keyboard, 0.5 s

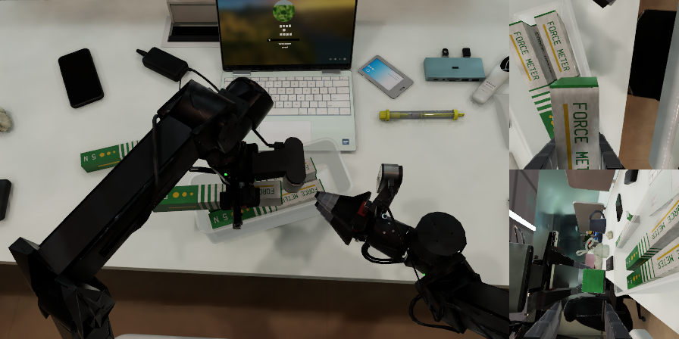R 60 676 278, -84 3 53, 5 100 3, 37. L -58 679 301, 18 98 -1, 2 -1 -100, 32. Camera 850, -6 89 45, 100 7 0

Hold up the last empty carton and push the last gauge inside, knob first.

R> d56 r2 s6 i3 e1 l4 L> d38 f14 w27 q7 x5
